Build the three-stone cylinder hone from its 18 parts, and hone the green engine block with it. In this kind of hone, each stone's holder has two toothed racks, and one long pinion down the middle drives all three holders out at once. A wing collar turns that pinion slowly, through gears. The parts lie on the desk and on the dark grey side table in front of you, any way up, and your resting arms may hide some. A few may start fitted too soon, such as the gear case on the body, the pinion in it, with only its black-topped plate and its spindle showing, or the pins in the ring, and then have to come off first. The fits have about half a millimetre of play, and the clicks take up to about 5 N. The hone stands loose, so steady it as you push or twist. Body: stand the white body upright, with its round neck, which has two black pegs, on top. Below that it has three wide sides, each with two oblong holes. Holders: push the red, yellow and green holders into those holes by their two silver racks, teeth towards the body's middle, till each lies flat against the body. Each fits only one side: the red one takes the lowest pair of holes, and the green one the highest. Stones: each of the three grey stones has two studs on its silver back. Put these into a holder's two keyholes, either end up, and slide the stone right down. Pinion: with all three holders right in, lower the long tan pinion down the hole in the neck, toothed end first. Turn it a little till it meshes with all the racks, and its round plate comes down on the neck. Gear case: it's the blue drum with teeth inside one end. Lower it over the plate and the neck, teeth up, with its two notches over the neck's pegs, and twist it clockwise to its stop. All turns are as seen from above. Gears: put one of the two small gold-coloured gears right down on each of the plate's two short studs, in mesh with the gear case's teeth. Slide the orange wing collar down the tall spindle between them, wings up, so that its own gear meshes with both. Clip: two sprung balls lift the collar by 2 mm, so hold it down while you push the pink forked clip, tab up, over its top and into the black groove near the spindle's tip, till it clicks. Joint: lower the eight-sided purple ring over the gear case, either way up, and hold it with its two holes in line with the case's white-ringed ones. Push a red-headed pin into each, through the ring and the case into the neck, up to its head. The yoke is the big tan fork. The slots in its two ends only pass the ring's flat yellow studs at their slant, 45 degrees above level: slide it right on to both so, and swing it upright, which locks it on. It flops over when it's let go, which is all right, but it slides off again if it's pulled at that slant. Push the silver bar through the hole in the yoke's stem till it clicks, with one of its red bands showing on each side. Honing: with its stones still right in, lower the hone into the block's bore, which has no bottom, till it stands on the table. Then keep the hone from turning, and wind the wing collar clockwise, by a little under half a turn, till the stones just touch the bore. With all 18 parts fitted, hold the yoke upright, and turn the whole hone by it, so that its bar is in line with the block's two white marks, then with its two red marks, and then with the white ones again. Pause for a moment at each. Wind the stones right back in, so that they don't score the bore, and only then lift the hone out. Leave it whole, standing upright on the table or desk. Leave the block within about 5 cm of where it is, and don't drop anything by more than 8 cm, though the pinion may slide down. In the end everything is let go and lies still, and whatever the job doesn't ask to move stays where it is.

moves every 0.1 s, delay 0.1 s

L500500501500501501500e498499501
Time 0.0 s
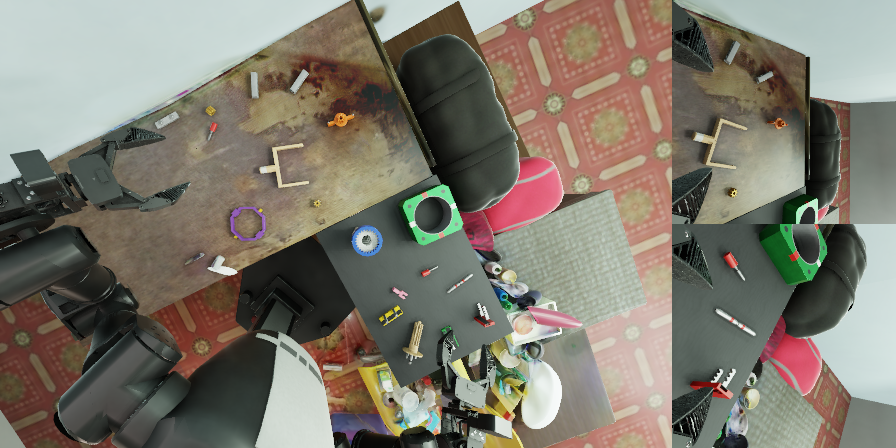C596 R588677160535560572590500456093e501664079 L425642270573559536545500410093e370651188

L500502503501503504500e494494503
L501504507502506507500e488488507
L503506510502509510500e482481511
L505508513503512513500e478474516
L509511514504515515500e476468520
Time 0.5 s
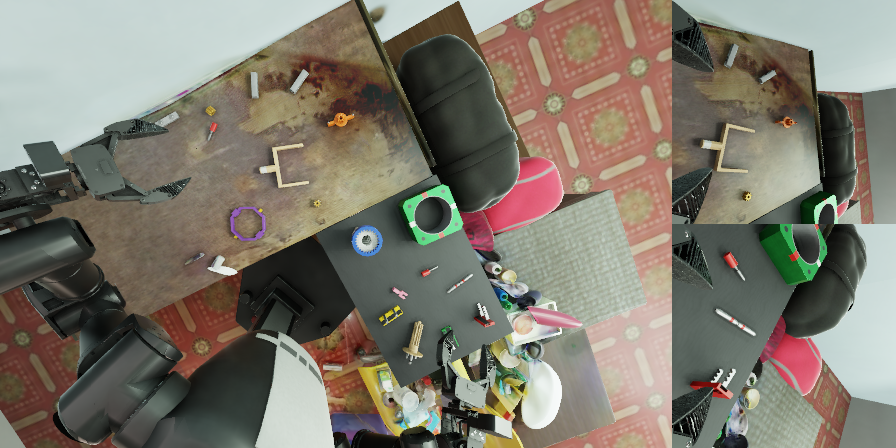C596 R588677160535560572590500456093e501664079 L427643273569565531535508407093e365645192

L513513515504518516500e476462525
L519515514503521515500e479456530
L527519512503523514500e483453535
L534523508502524513500e490451539
L541527501500525511500e497450544
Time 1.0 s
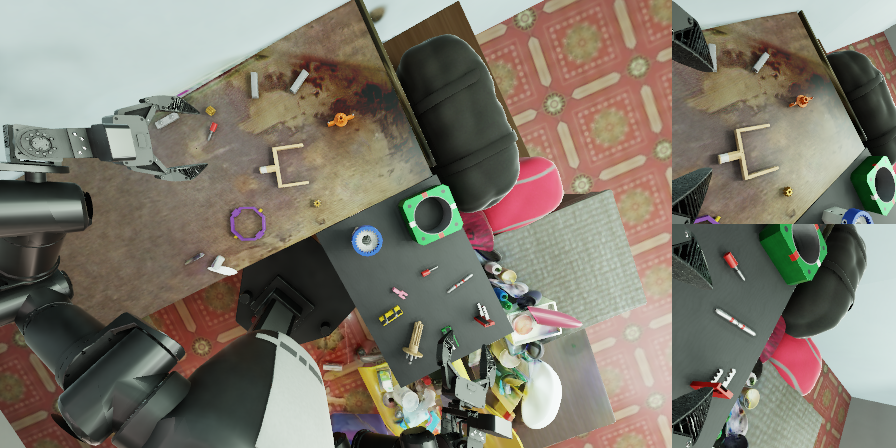C596 R588677160535560572590500456093e501664079 L437650280559579514496520402093e356625207

L547531495498526508500e506451547
L552536487496526504500e515455548
L555540479495524502500e524461549
L556542470493522500500e533467548
L557542462490520497500e541475547
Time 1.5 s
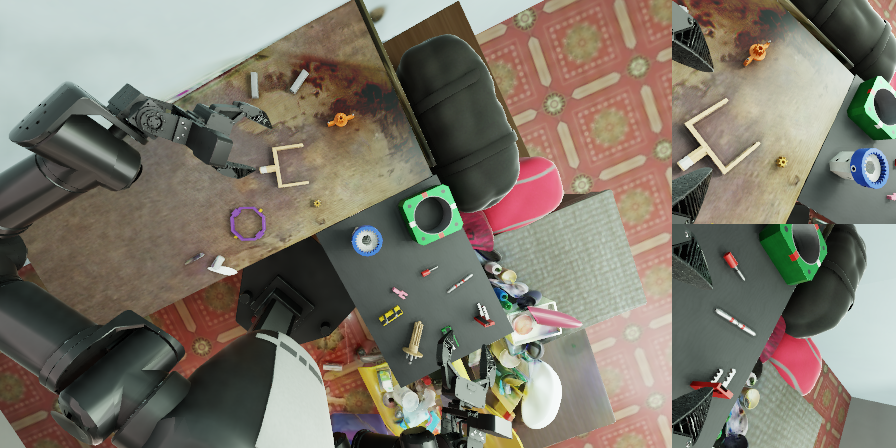C596 R588677160535560572590500456093e501664079 L465665274554583486452516414093e363604230

L555542458489517496500e547484544
L554539454488514495500e551493539
L552537451487511494500e552499534
L547535451487508494500e552506528
L542531452488506494500e550512521
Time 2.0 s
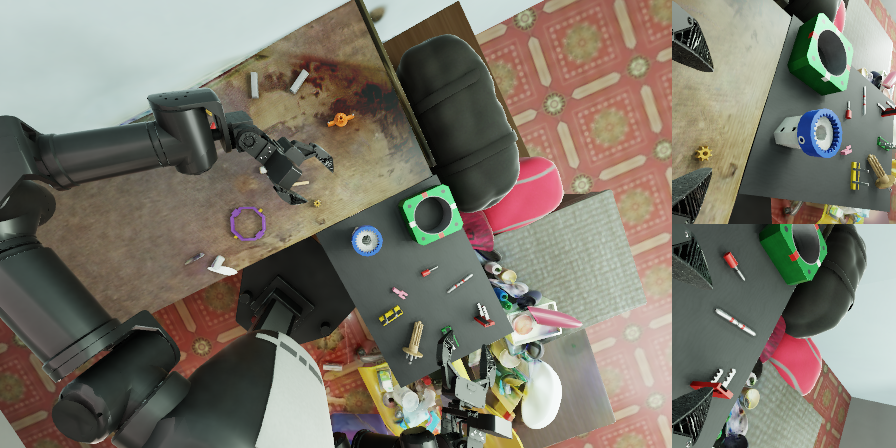C596 R588677160535560572590500456093e501664079 L495682251556570456433508427093e386598250

L538527454489504494500e546515516
L534523458490503495500e542517511
L528519464491502496500e536517507
L522515471492501496500e529515504
L515512479494500498500e521511502
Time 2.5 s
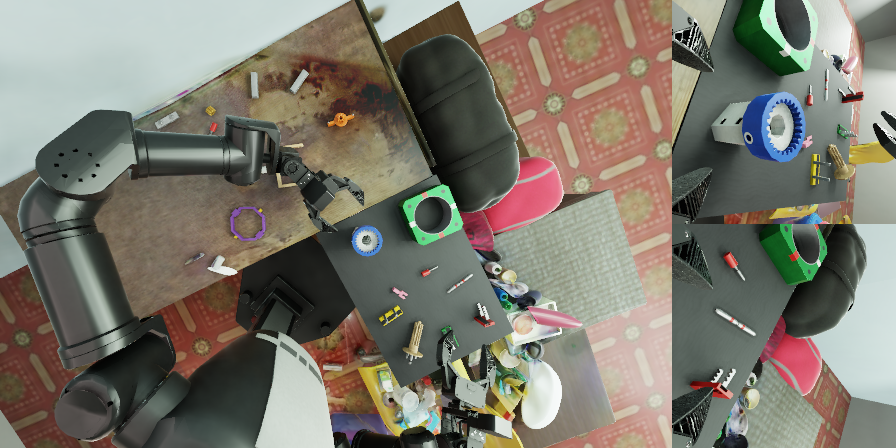C596 R588677160535560572590500456093e501664079 L514692230561553441429502429093e407604256

L508508488e512507501
L504503496e504503500
hold
hold
hold
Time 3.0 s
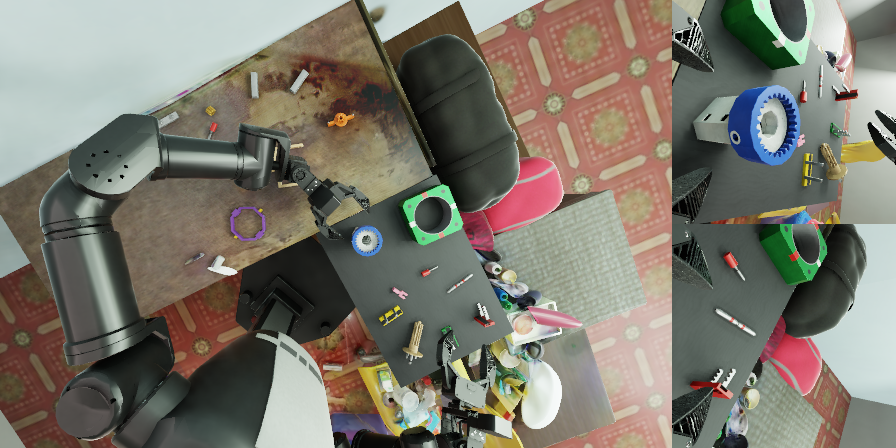C596 R588677160535560572590500456093e501664079 L517694226561550439429500429093e411607257

hold
L500500500500500499480
L500500500500500499480
L500500500500500500483
L500499500500500500492
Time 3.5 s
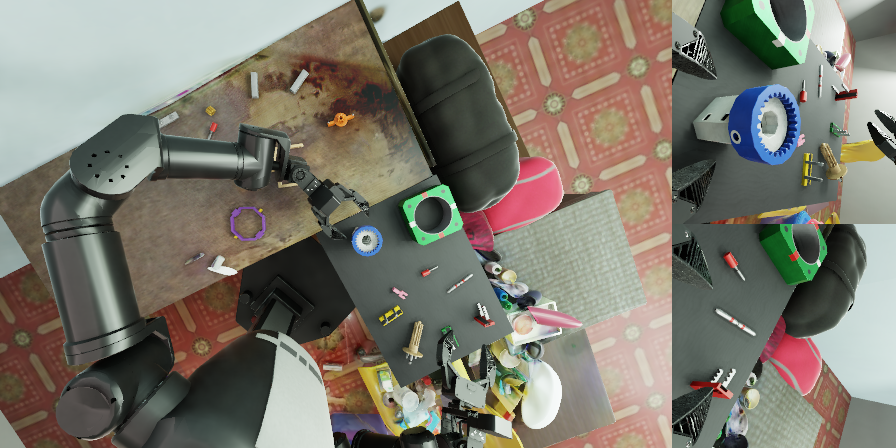C596 R588677160535560572590500456093e501664079 L517694226561550439429500429077e412607257

hold
hold
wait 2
L503502498500505500500
L506504495500511500500
L509506493500514501500
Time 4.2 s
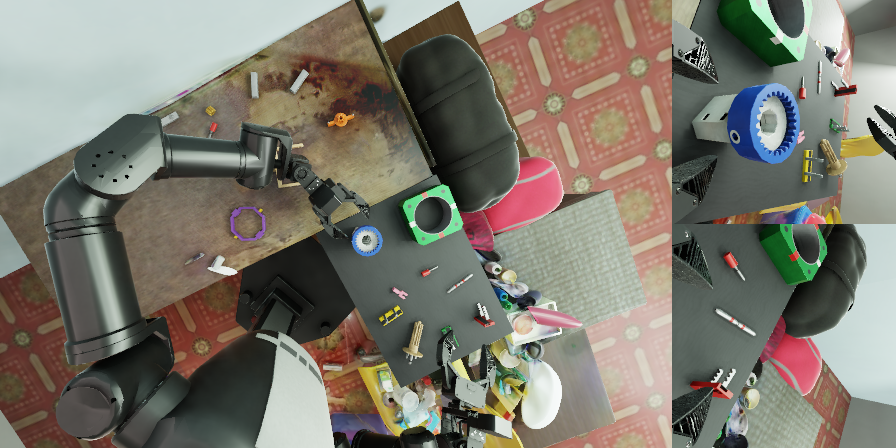C596 R588677160535560572590500456093e501664079 L517694225558550436425500433072e414608257

L508507492500513501500
L507506494500510500500
L505506494500506500500
L505506494
L504506493499502501500
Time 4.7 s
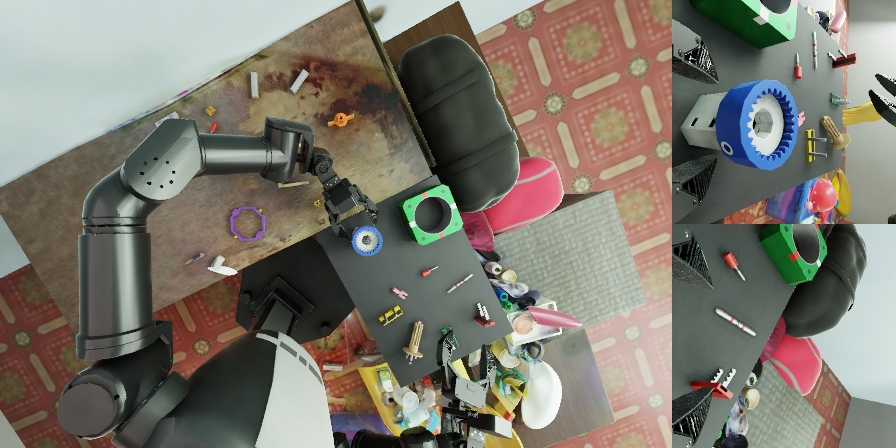C596 R588677160535560572590500456093e501664079 L520697222546550427415500447072e425612256

L504506493500502501500
L503504495
L502503496
L502504496
L502504494
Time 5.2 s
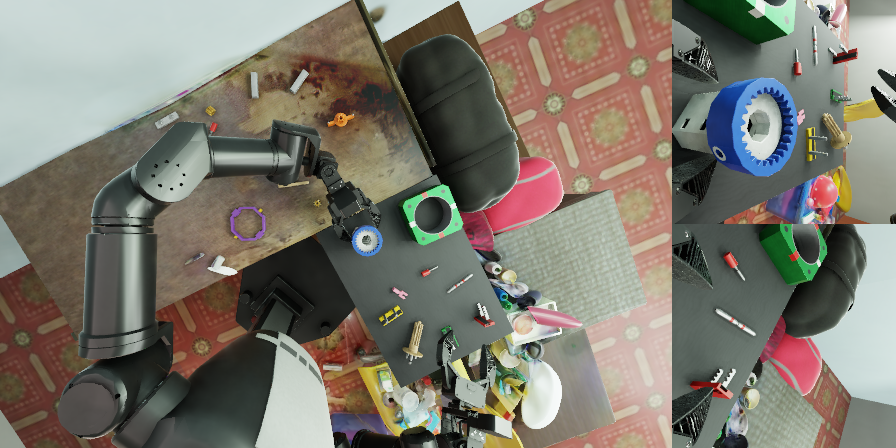C596 R588677160535560572590500456093e501664079 L522698220544550426414500449072e428613256

L502504495
L502504495
L501503496
L500502498500501500460
L500502499500501500460
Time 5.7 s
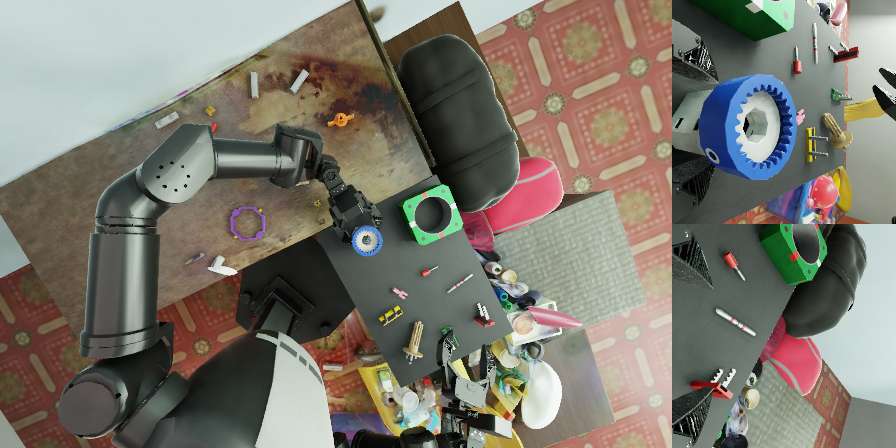C596 R588677160535560572590500456093e501664079 L523699218544550426414500449069e429614255

L500502499500500500460
L500502499500500500460
L499502499500500500460
L499502500500500501460
L499498500
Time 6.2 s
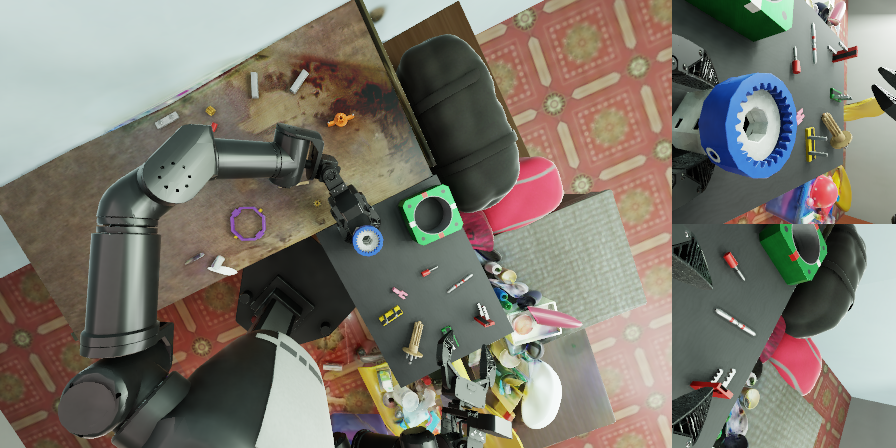C596 R588677160535560572590500456093e501664079 L523699218544550425414500449057e429614255

L499494499
L499490499
L501488501
L502491502
L502494502
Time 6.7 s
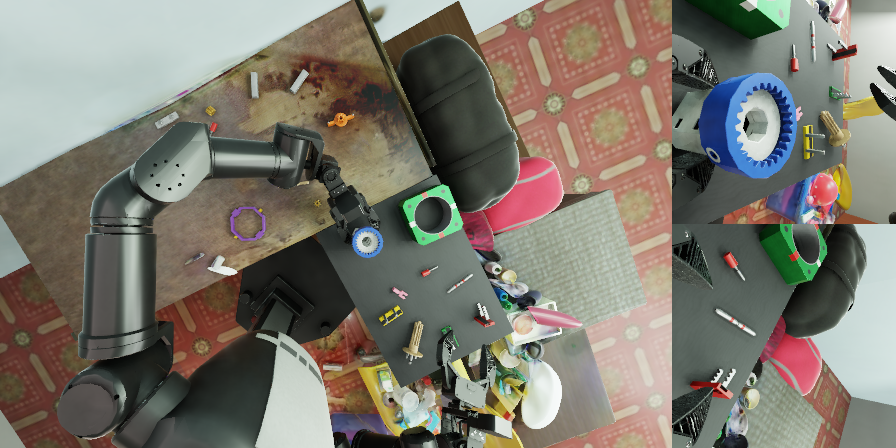C596 R588677160535560572590500456093e501664079 L522697217543551425414499449057e428612256

L501496501
L501496501
L501497501
L502497501
L501497501
L501498500
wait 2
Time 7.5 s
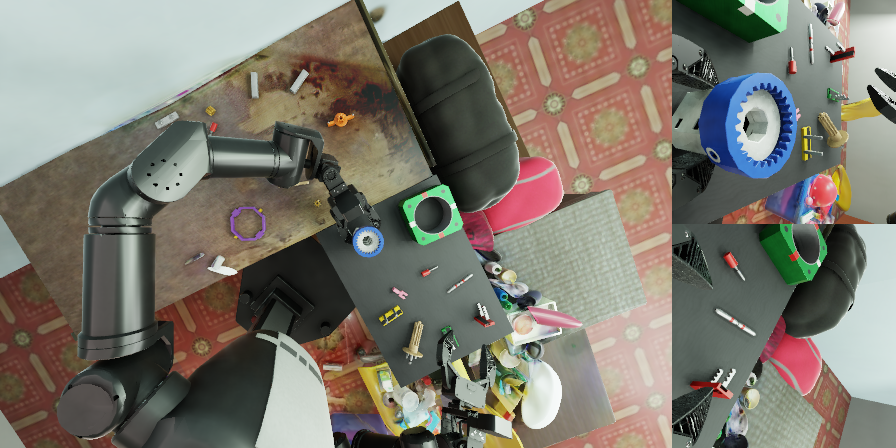C596 R588677160535560572590500456093e501664079 L523696218544551426414499449057e428611256

hold
L497499494
L495498490
L493498489
L494498490500501500490
L494500491
L495502492
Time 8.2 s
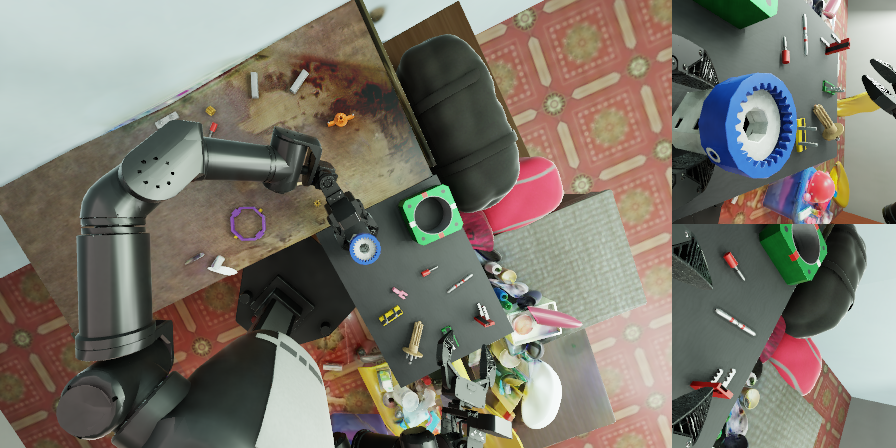C596 R588677160535560572590500456093e501664079 L520695213543550425413499450057e426610257

L495503493
L496502494
L496502495
L497502497
L498504498
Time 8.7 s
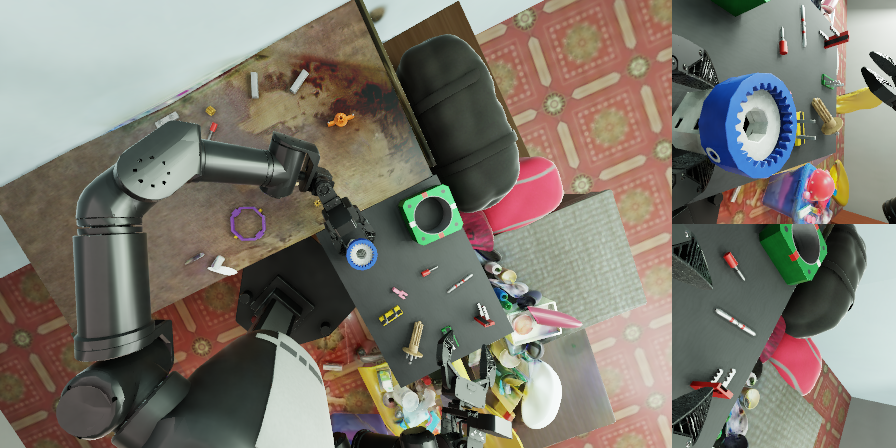C596 R588677160535560572590500456093e501664079 L518695209543550425413499450057e424609257

L498505498
L497505497
L497505496
L498505497
L498504497
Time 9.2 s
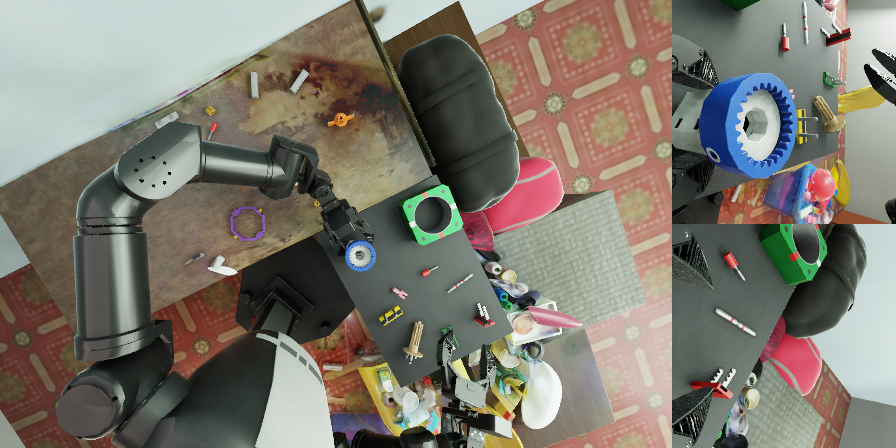C596 R588677160535560572590500456093e501664079 L518697208543550425413499450057e424610257

L499504498
L499505499
L499505499
L500505499
L500504499
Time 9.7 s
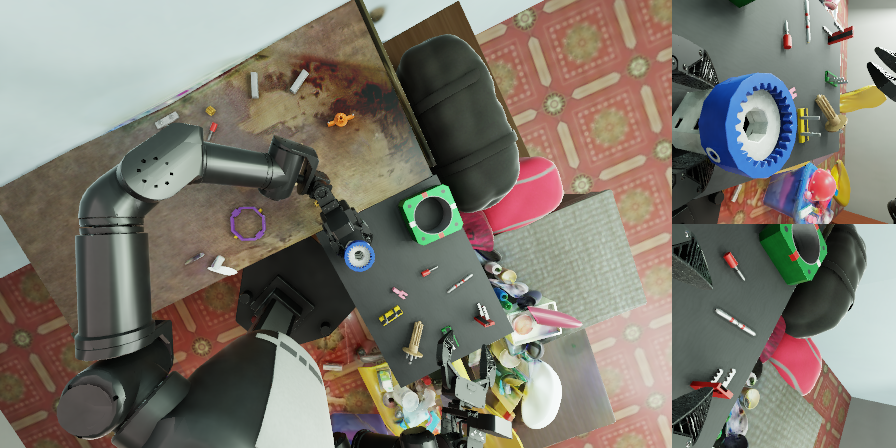C596 R588677160535560572590500456093e501664079 L517698208543550425413499450057e424611256

L500504500
L500504500
L500504500
L500504499
L500504500
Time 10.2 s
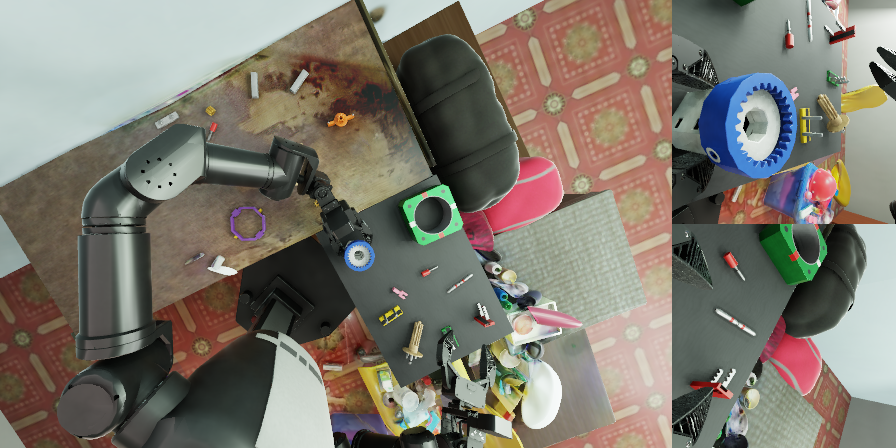C596 R588677160535560572590500456093e501664079 L517699208543550425413499450057e425612256

L500505500
L499505500
L499506500
L498506500
L498506500
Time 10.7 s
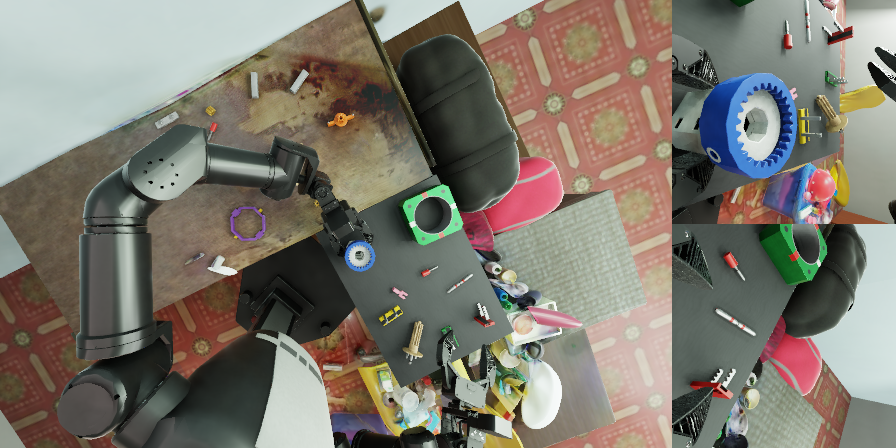C596 R588677160535560572590500456093e501664079 L518699207543549425413500450057e425612256

L498506500
L498506500
L498506500
L498506500
L498506500
L498506500
L498506501
L498506501
L498506500
L498506500
L498506501
L498506501
R488500507501496500500 L498506501
R476500515501493500500 L498506501
R467501519501491500500 L498506501
R467500520502491500500 L498506501
R469501518502492501500e495492484 L498506501
R469501518501491500500e499491481 L498506501
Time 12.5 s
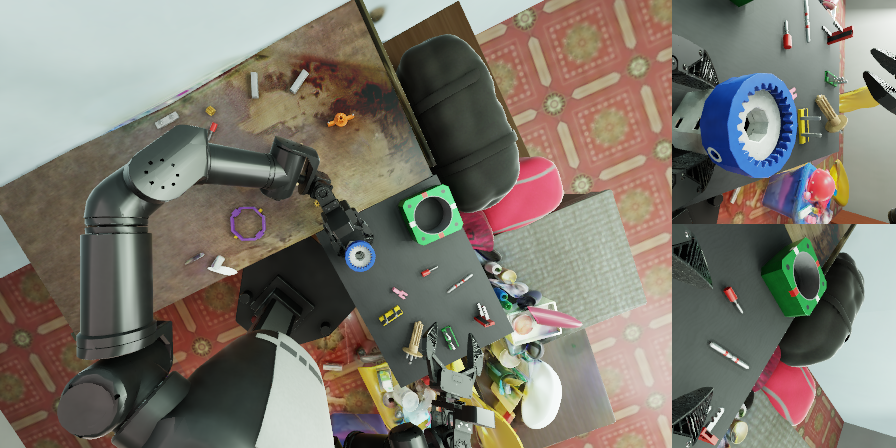C596 R576677168526558577595501468093e497663077 L518699207543549424413500450057e425612256

R468501517500491499500 L498506501
R466501519501491500500 L498506501
R477500513501493500500 L498506501
R478501512501494500500e505494488 L498506501
R472500516501492500500e508493486 L498506501
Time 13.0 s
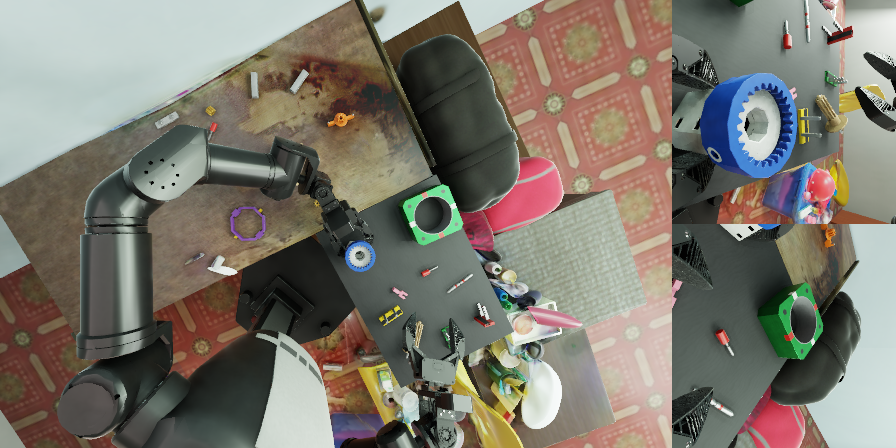C596 R563677176515556581598501481093e496660071 L518699207543549424413500450057e425612256

R466501518501490500500 L498506501
R477500513501493500500 L498506501
R477501513501494501500 L498506501
R472500517501492500500 L498506501
R467499520502490500500e514497493 L498506501
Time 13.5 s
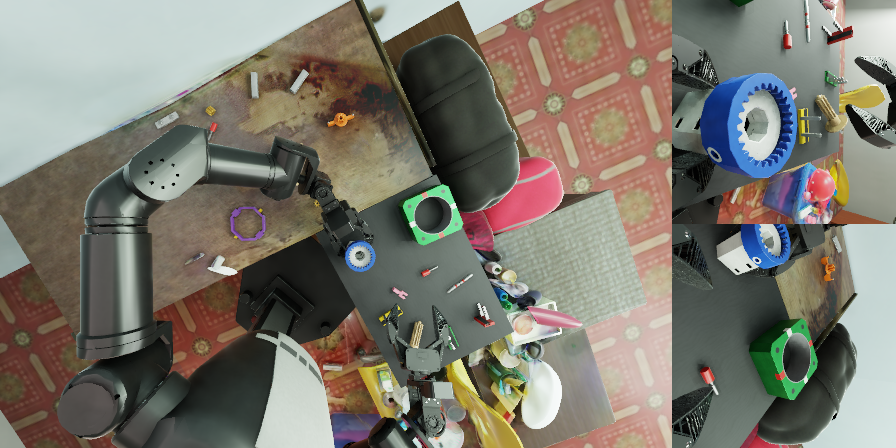C596 R550677184504555583600501494093e499659068 L518699207543549424413500450057e425612256

R478498513502494500500e513497493 L498506501
R479500512501494500500 L498506501
R472500516501492500500 L498506501
R467499520502490499500 L498506501
R478500514501494499500 L498506501
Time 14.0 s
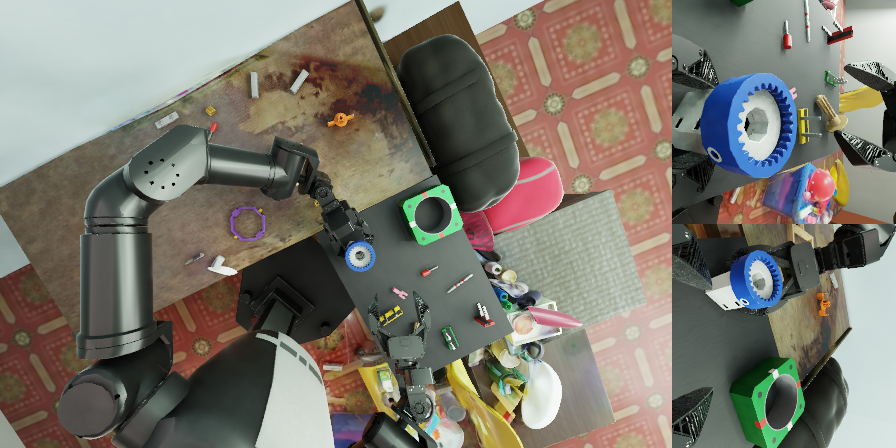C596 R536677192493552585600501508093e504658066 L518699207543549424413500450057e425612256

R479501513501494500500 L498506501
R477500514501493500500 L498506501
R477501514501493500500 L498506501
R482500512501495500500 L498506501
R486500509500496500500 L498506501
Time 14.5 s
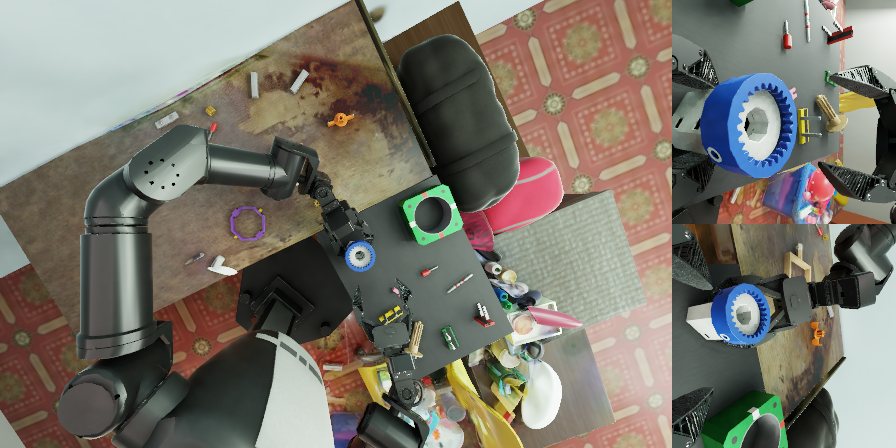C596 R525677199483551585598500519093e509660069 L518699207543549424413500450057e425612256

R488500507500496500500 L498506501
R491500507501497499500 L498506501
R492501505 L498506501
R494501504500498500500 L498506501
R494501503 L498506501
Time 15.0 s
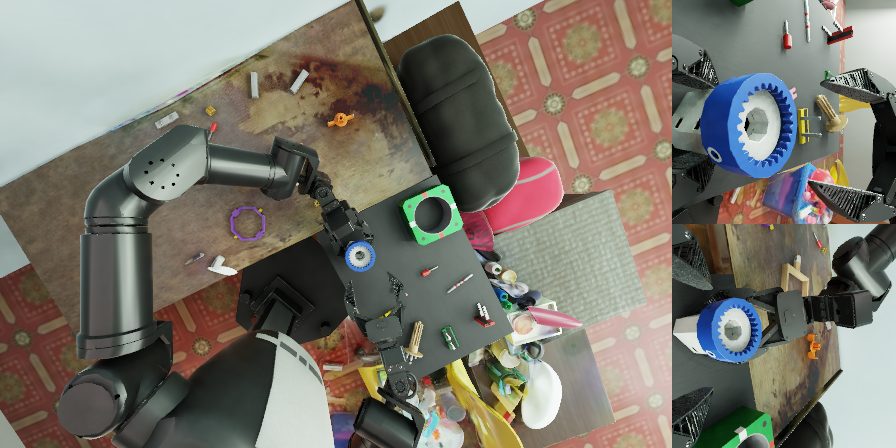C596 R520677202480550584597500524093e511661071 L518699207543549424413500450057e425612256

R495501503 L498506501
R495501503500498500500 L498506501
R495500504 L498506501
R497500502 L498506501
L498506501
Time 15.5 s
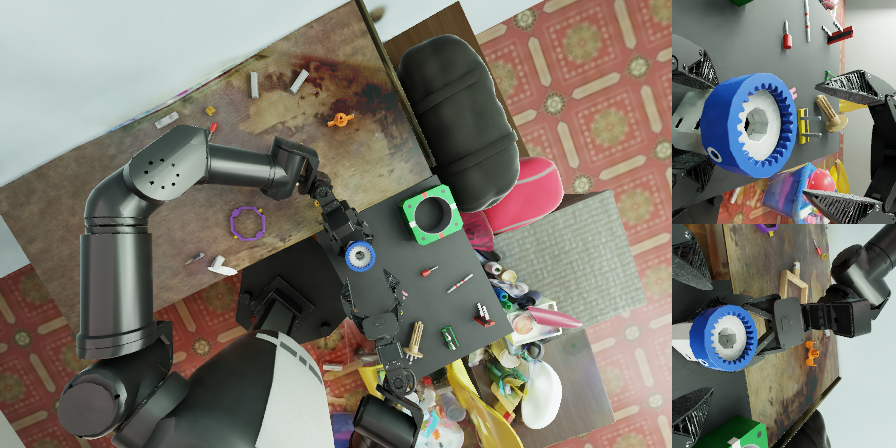C596 R517677204477550584596500526093e512661073 L518699207543549424413500450057e425612256

L498506501
L498506501
L498506501
L498506501
L498506501
L498506501
L498506501
L498506501
L498506501
L498506501
L498506501
L498506501
R498504508 L498506501
R497508515 L498506501
R497506512 L498506501
R497504510 L498506501
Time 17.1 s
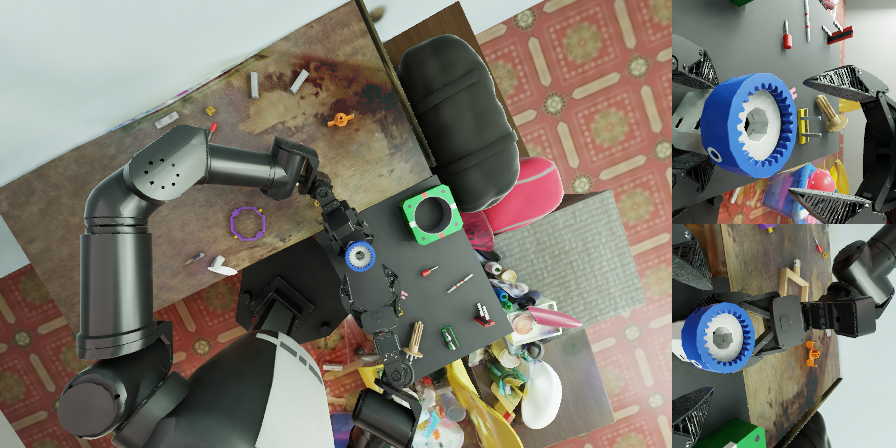C596 R517678207477550583596500526093e513663076 L518699207543549424413500450057e425612256

R498505510 L498506501
R497506510 L498506501
R498504508 L498506501
R498502505 L498506501
R499502504 L498506501
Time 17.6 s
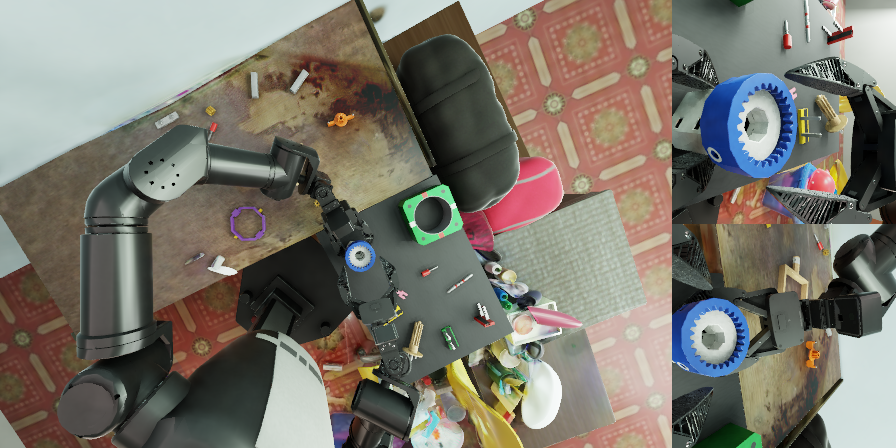C596 R516681211477550583596500526093e514664079 L518699207543549424413500450057e425612256

R499503505 L498506501
R498503506 L498506501
R498503506 L498506501
R498503505 L498506501
R499502503 L498506501
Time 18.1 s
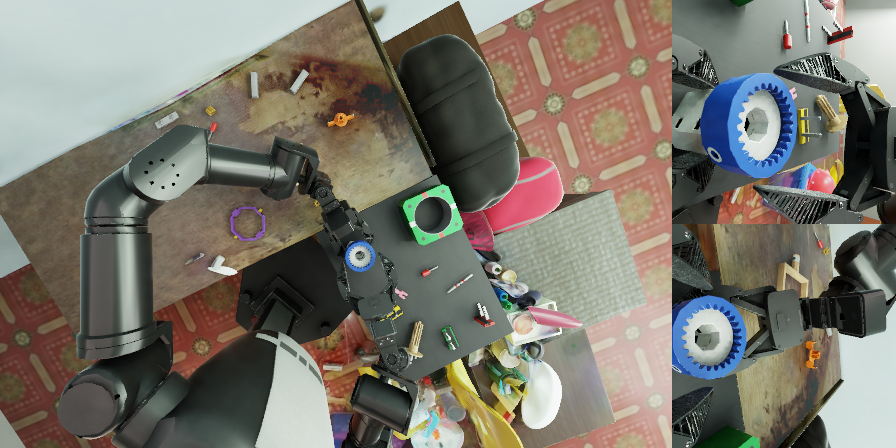C596 R515682213477550583596500526093e514665081 L518699207543549424413500450057e425612256

R499500502500500500460 L498506501
R500500501500500500460 L498506501
R500500500500500500460 L498506501
R501500500500501500460 L497506500
R501500500500501500460 L497506500
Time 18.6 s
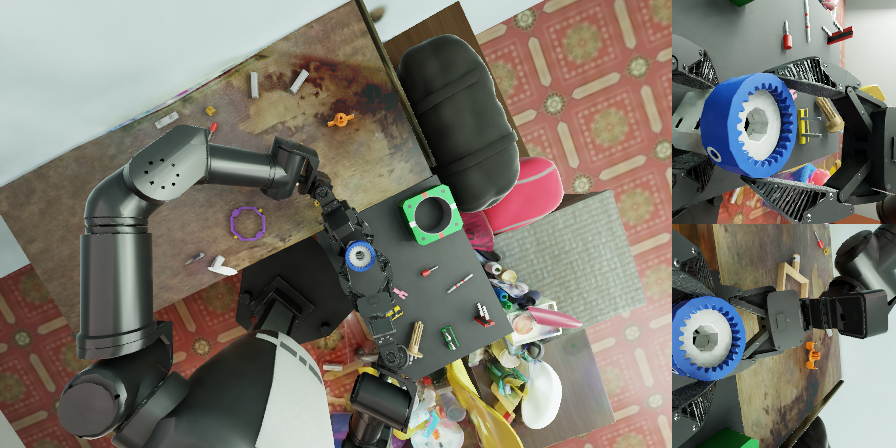C596 R515682214477550583596500527078e514665082 L518699207543549424413500450057e425612256

R501500500500500500460 L498506500
L498506500
L497506500
L497506500
L498506500
L497506500
L497506500
L497506500
L497506501
L497506501
L497506500
L497506500
L497506501
L497506501
R499500500500496500490 L497506500
R499500500500491500490 L497506500
R499500500500488500490 L497506500
R499500500500487500490 L497506501
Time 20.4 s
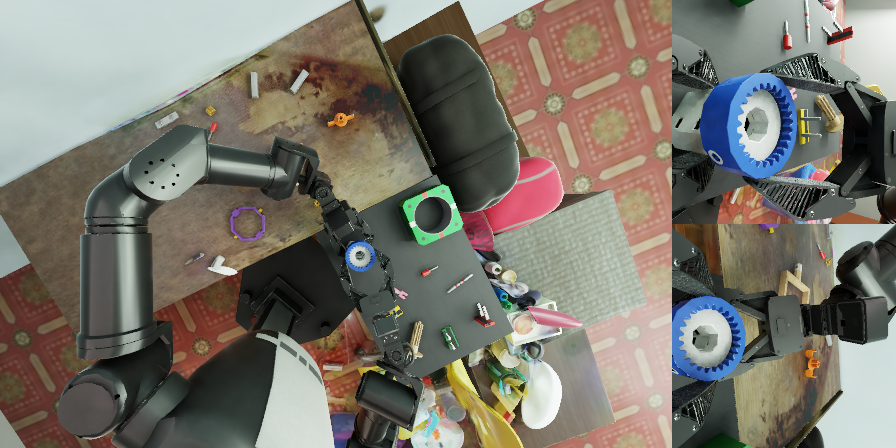C596 R514682214470550581594500535078e518665083 L518699207544549425413500450057e425612256

R499500500500487500490 L497506501
R499500499500487500490 L497506500
R499500499500487500490 L497506500
R499500500500486500490 L497506501
R499500500500486500490 L497506501
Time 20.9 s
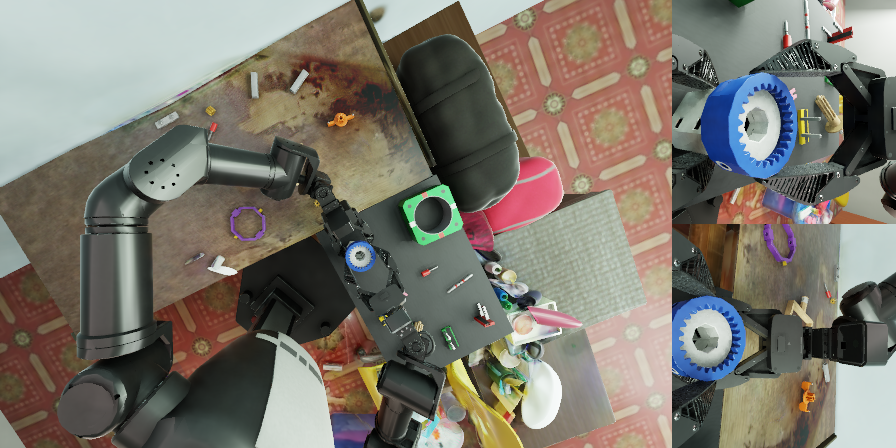C596 R514682213451550571583500556078e530662086 L518699207544549425413500450057e425612256

R499500500500487500490 L497506500
R499500500500488500490 L497506500
R499500500500488499490 L497506501
R499501500500493499490 L497506501
L496506500
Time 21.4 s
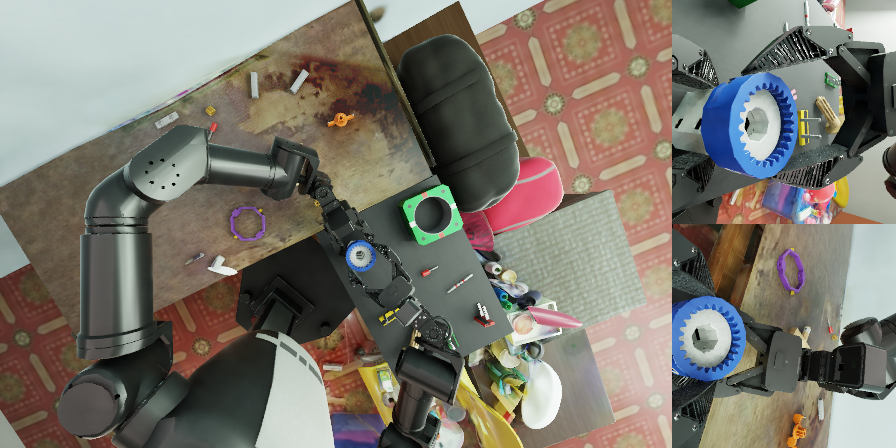C596 R513682213437550559568499573078e540660092 L519699208544549425414500449057e425612256

R498501499 L495505499
R498501499 L495505499
R498501499 L495505499
R498501499 L495505499
R498501499 L495505499
R498501499 L495505499
R498501499 L495505499
R498500499 L495505499
R498500499 L495505499
R498500499 L495505499
R498500499 L495505499
R499499500499501500490 L495505499
R500497501 L495505499
R500493501 L495505499
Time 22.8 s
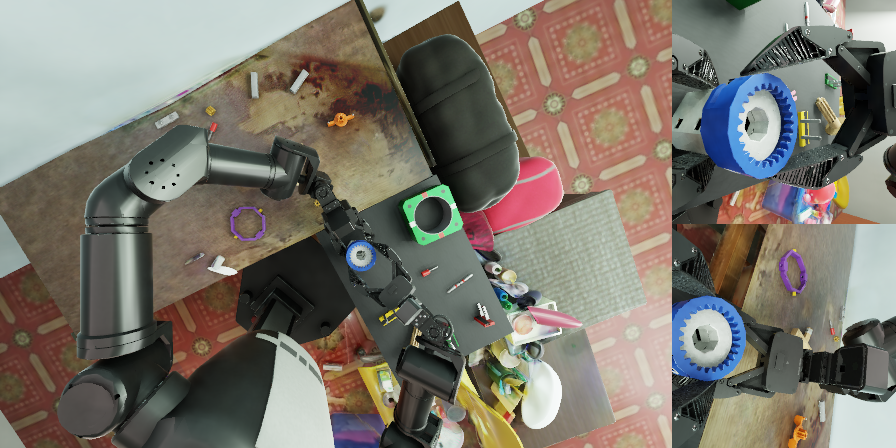C596 R513682213437551559568500573078e540660092 L519699208544549425414500449057e425612256

R501491501 L496505499
R501488502 L496505500
R501486502 L496505500
R501483502 L496505500
R501481502 L496505500
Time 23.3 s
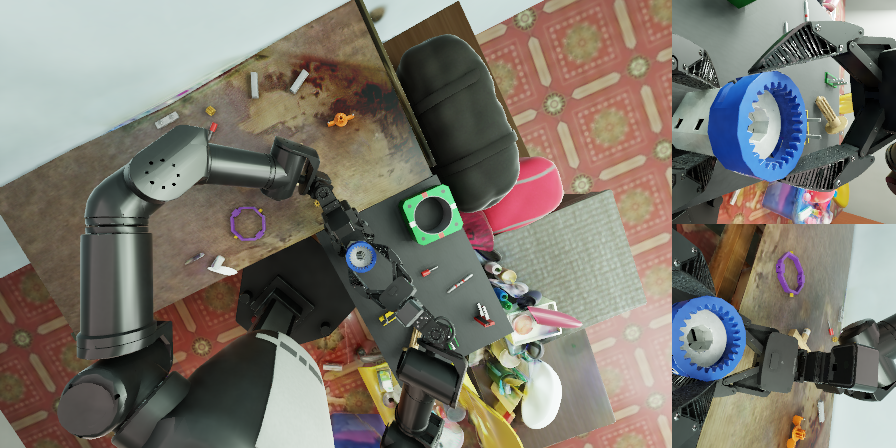C596 R513679213437552558568501573078e541659093 L519699207544549425414500450057e425612256

R501485502 L496505500
R503492504 L496505500
R504496503 L496505500
R504496503 L496505500
R504496503 L496505500
R504496503 L496505500
